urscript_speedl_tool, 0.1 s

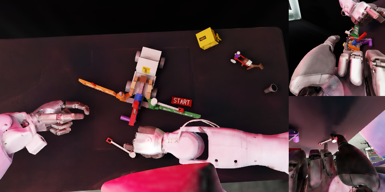R -24 900 1, -28 96 -4, 84 22 -49, 36, tips -54 -66 200, -49 -111 200, -28 -75 101, -8 -76 93, 11 -84 84. L -185 763 101, 98 -15 -14, 19 90 40, 27, tips -48 77 195, -47 114 194, -28 79 97, -7 80 91, 12 87 82. Camera 946, 0 98 20, 100 0 0

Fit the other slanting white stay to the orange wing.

speedl(in_tool([-0.030, 0.006, 0.029, 0.00, 0.00, 0.00]), a=5) # right
rq_move(151) # right
set_thumb([0.000, 0.000, 0.000]) # right
set_index([0.000, 0.000, 0.000]) # right
set_middle([0.000, 0.000, 0.000]) # right
set_ring([0.000, 0.000, 0.000]) # right
set_little([0.000, 0.000, 0.000]) # right
speedl(in_tool([0.000, 0.000, 0.000, 0.00, 0.00, 0.00]), a=5) # left
rq_move(186) # left
set_thumb([0.000, 0.000, 0.000]) # left
set_index([0.000, 0.000, 0.000]) # left
set_middle([0.000, 0.000, 0.000]) # left
set_ring([0.000, 0.000, 0.000]) # left
set_little([0.000, 0.000, 0.000]) # left
